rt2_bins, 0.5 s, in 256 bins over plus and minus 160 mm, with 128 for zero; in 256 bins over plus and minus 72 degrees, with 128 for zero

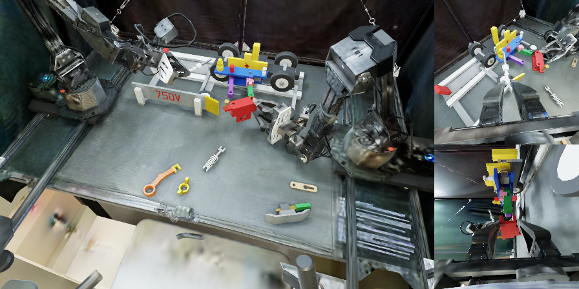R 40 -123 97, 64 76 3, 4 1 -100, 38. L 50 96 182, 58 -58 -57, -71 -71 0, 10. Camera -563 -161 708, 57 15 -81, 25 -97 -1

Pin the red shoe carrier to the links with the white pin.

0 127 131 127 127 128 128 148 128 128 128 128 128 128 255
